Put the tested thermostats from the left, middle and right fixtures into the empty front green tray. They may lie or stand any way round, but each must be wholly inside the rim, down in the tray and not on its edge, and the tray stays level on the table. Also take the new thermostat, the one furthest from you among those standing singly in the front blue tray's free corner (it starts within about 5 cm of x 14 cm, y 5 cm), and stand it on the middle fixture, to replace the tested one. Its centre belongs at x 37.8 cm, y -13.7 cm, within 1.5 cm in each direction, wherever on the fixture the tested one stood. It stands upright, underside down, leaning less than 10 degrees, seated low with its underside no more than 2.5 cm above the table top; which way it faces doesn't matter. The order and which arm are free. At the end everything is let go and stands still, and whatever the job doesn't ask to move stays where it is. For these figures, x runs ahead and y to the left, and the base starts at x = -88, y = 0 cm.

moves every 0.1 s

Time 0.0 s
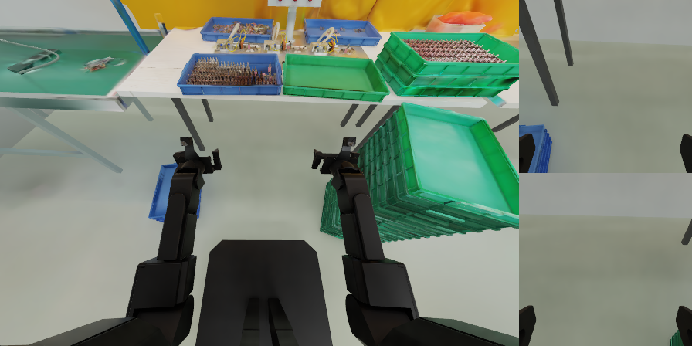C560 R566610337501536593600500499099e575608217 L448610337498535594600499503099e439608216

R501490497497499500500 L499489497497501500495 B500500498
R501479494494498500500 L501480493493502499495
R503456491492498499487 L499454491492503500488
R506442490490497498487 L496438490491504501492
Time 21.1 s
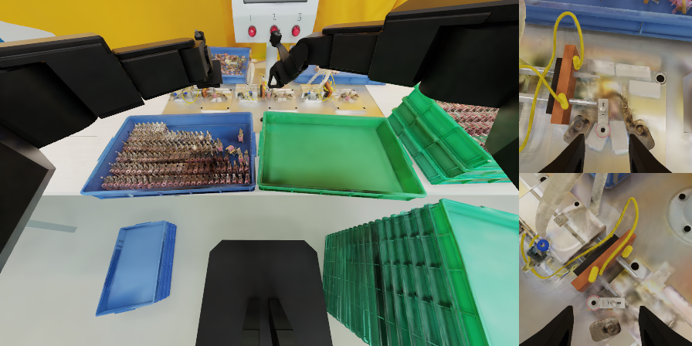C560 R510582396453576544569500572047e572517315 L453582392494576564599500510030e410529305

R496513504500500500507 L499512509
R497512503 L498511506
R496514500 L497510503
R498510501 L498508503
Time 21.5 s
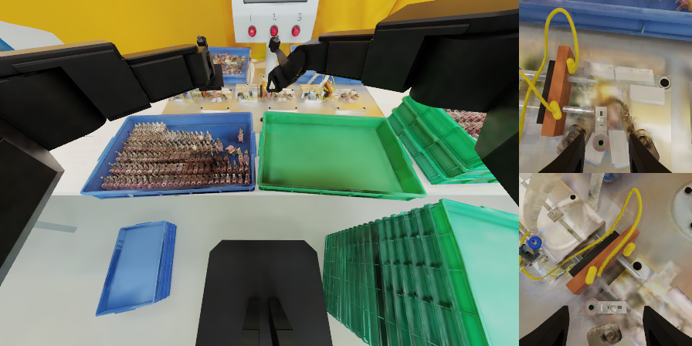C560 R510586397453576544569500572052e570520315 L453586394493576564599500511030e412531306

R498511502 L499511503500499500500
R497510501 L500509501
R497509500 L500506501
R498507500 L500505501
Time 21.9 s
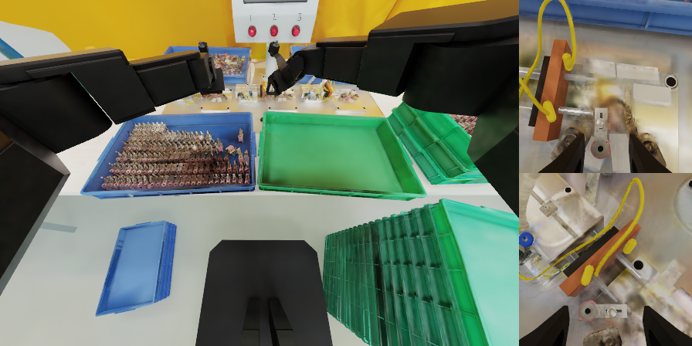C560 R509589397453576545570500572052e569522315 L453589394493576564599500511030e413533306

R499509499 L500507500
R499510499 L500509499
R498509499 L500506499
R497505500 L500502500
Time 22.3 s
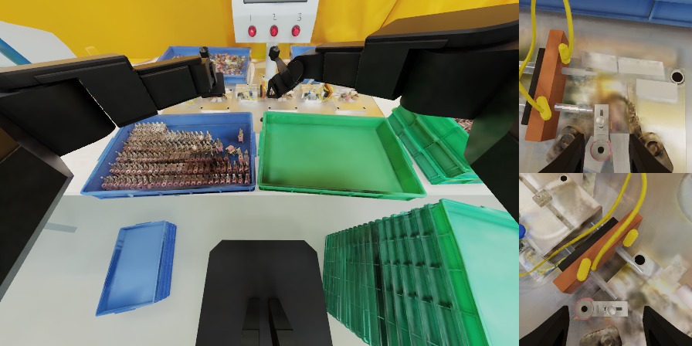C560 R510592397454577544570501572052e568523316 L453592394493577564599500511030e413534306

R497501500
R497500500
R498500500
R497500500
R498501500
R498501499
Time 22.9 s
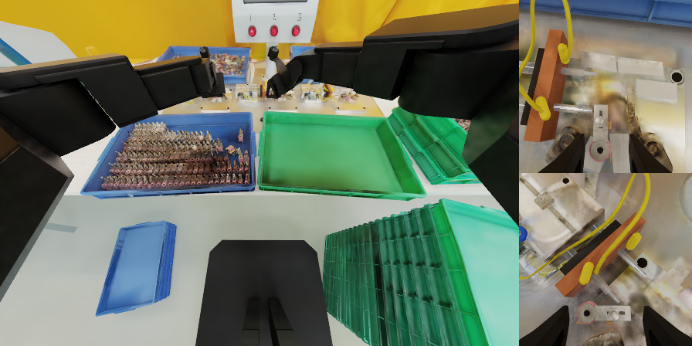C560 R509592397453576544569500572052e568523316 L453592394493577564599500511030e413534306

hold
hold
hold
R501501500500500500460 L500500500501500500470
R501500500500500500460 L500500500501500500470
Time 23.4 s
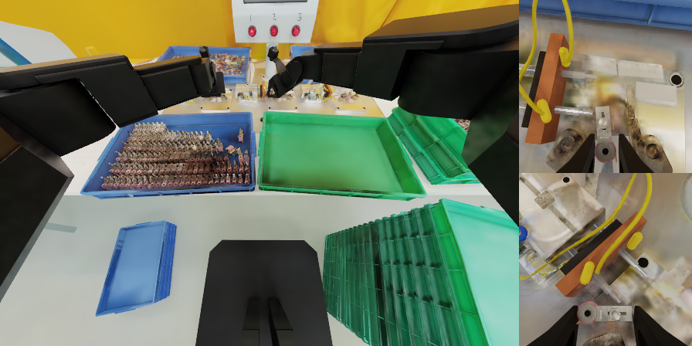C560 R509592397453576544569501572037e568523316 L453592395493576565599500511014e413534306

R501500500500500500462 L501501499499500500484
R500500500500500500466 L501502499499500500488
R501500500500501500466 L500501499500500500488
R501500500500500500466 L501501499500500500488
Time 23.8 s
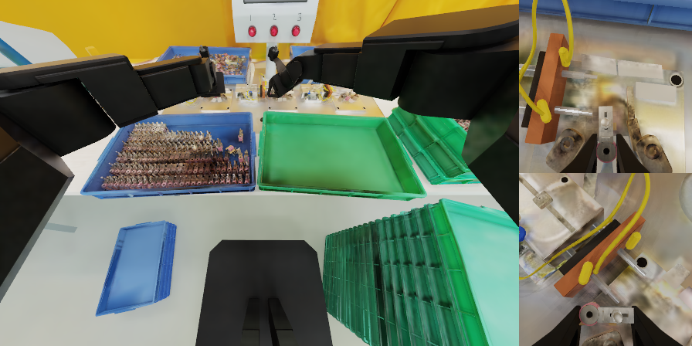C560 R509592397454576545570500572035e568523316 L453592395493576565599500511013e413534306

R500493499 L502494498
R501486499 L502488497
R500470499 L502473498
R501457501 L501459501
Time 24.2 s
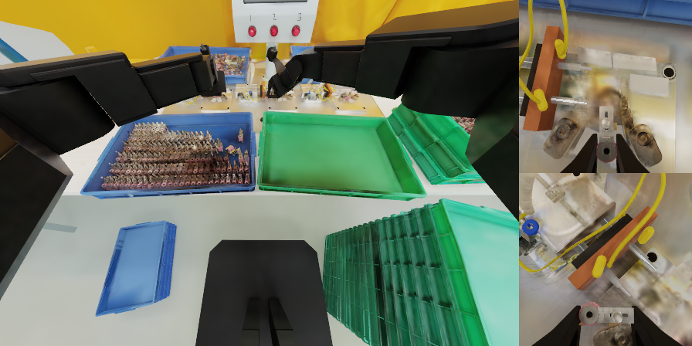C560 R509590395454579542569501573035e570521315 L455588393493578563599499511012e413533307

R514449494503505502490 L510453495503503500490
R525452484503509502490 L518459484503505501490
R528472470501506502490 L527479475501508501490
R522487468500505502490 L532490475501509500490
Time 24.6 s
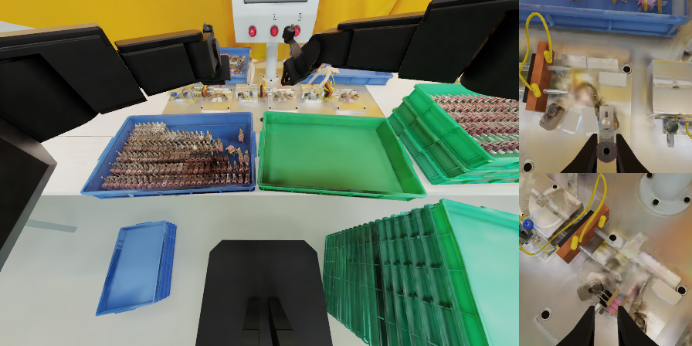C560 R521579390460577550578499563008e585512311 L463577387497577564600499505012e412527307

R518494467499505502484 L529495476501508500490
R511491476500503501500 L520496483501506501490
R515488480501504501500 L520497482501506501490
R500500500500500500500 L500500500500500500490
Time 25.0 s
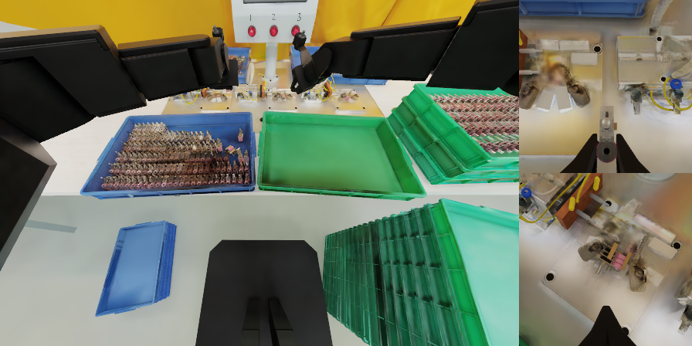C560 R526579381462577551581501558000e594511307 L470577380501577564600499499012e412527307

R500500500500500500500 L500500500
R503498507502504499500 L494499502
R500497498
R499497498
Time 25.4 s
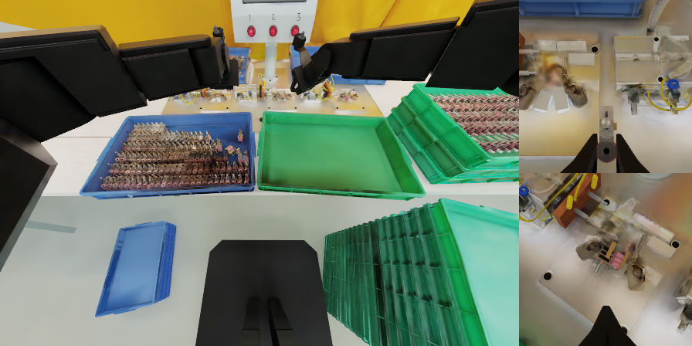C560 R526580382464577552582500557000e593511307 L470577381501577564600499500012e412527307

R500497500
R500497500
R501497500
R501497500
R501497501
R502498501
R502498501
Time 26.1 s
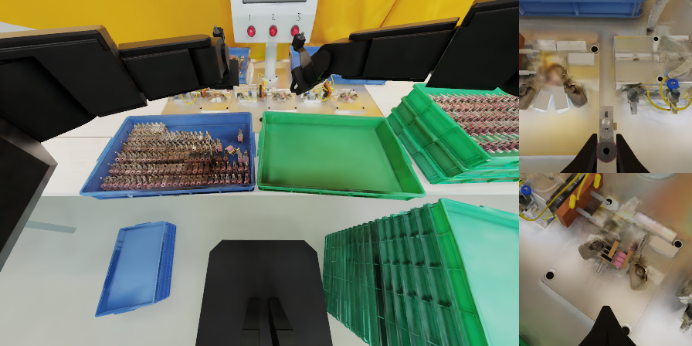C560 R526580381464577552582500557000e593511307 L470577381501577564600499500012e412527307

R500500503499504500514
R497502503498507499507
R491504503497508499507
R484505502497508500500
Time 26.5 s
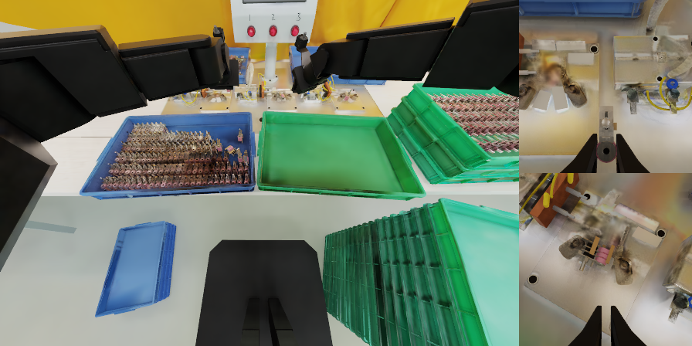C560 R528581383472579554588500547006e591511308 L470577381501577564600499500012e412527307

R482506502497508500506
R486508503496509499506
R487511503496510499509
R486511503496509500506
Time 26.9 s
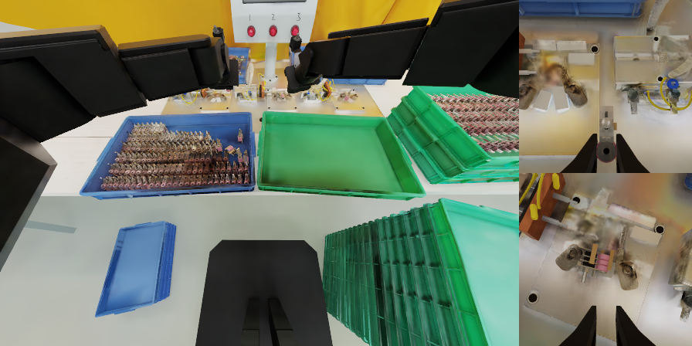C560 R525583384481582554594499534015e585512311 L470577381501577564600499500012e412527307

R487509501497505501500
R490507502498505501506
R492508502497507501506
R489508501497506501500
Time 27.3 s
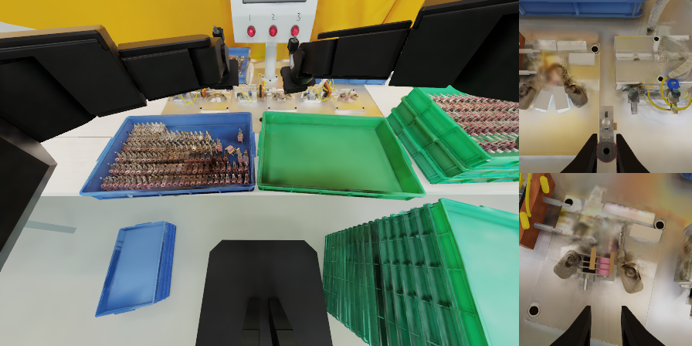C560 R523584385486583554597500525021e580513312 L470577381501577564600499500012e412527307

R487509500496506501500
R489509501496507500500
R491507502498504500500
R491505499
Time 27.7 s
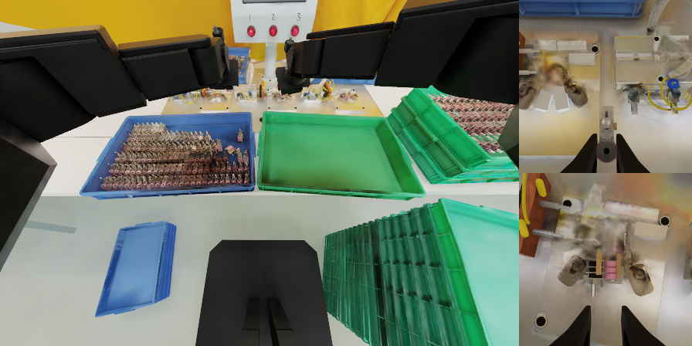C560 R521585386491585553598500518021e576515314 L470577381501577564600499500012e412527307

R495505498
R496505499
R496505498
R496505499
R496504498
R496501499
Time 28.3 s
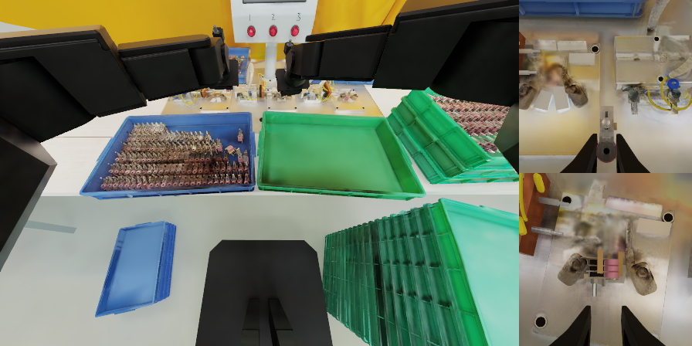C560 R521587386490585552598500518021e575515314 L470577381501577564600499500012e412527307

R496500499
R498500500
hold
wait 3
R499506502500500500506
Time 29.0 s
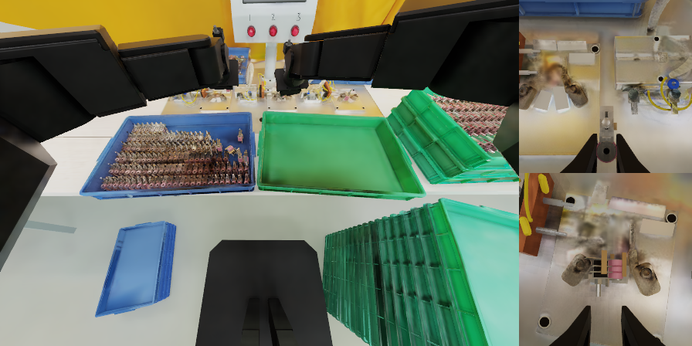C560 R520587386490585552598501518022e575516314 L470577381501577564600499500012e412527307

R497511505500500500506
R497510504
R499508504
R501505506
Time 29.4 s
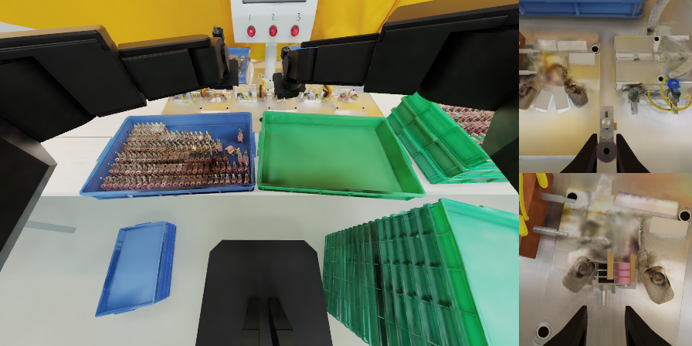C560 R519590387490585551598502518026e573518315 L470577381501577564600499500012e412527307

R501507506
R500506504
R499506503
R500505504
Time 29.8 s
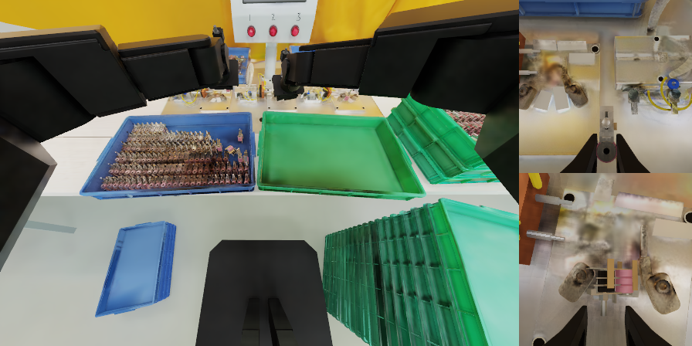C560 R518593388489585551598502517026e571520315 L470577381501577564600499500012e412527307

R501506505
R501506504
R501502503
hold
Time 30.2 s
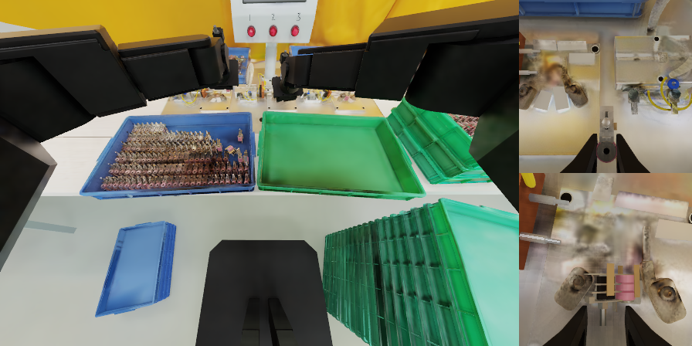C560 R518594389489586551599502517026e570521315 L470577381501577564600499500012e412527307

hold
R501498501
hold
hold
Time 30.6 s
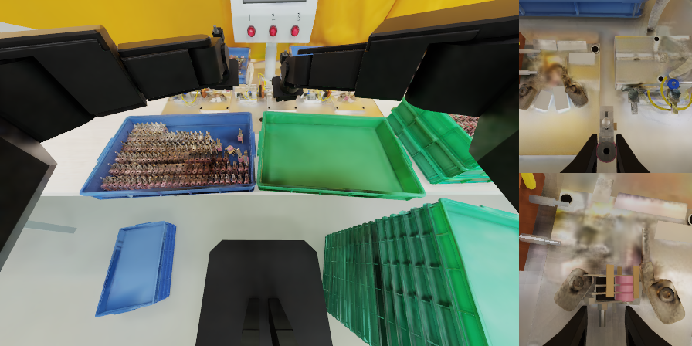C560 R519594389490585551598502517026e570521315 L470577381501577564600499500012e412527307

hold
R500499501
R500499503
R500499502501500500474
R500499502501501500474
R500500500500501500487
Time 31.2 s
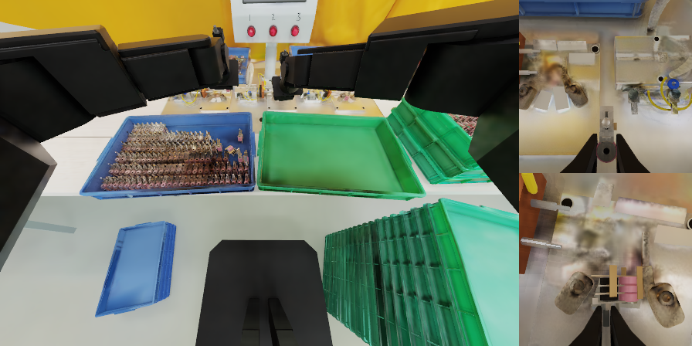C560 R518594390490585552598501517006e570521315 L470577381501577564600499500012e412527307

R500500500500500500495
R500500500500500500495
R500500500500500500495
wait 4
R499495499
R499490499
R500482499
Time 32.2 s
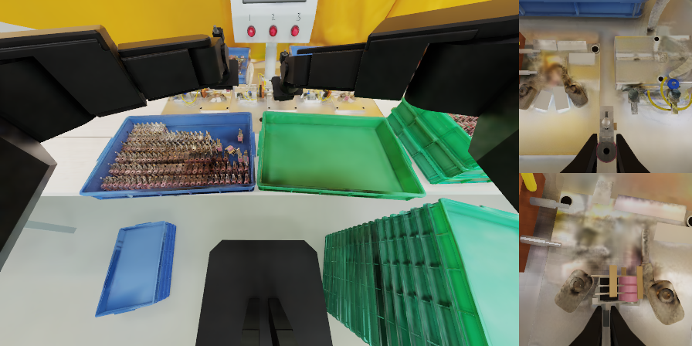C560 R518594389490585551599501517005e570520315 L470577381501577564600499500012e412527307

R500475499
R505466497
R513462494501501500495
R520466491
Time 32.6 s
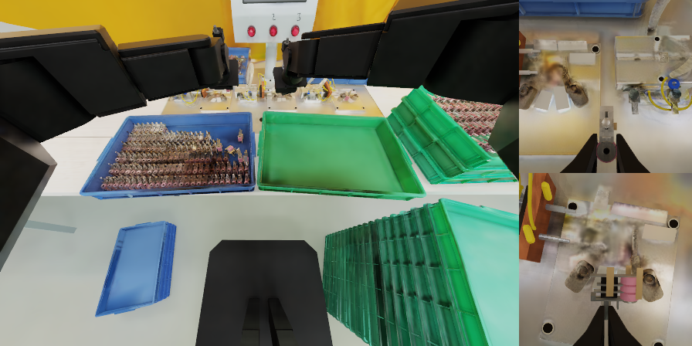C560 R520585387492585551599500517001e574515314 L470577381501577564600499500012e412527307

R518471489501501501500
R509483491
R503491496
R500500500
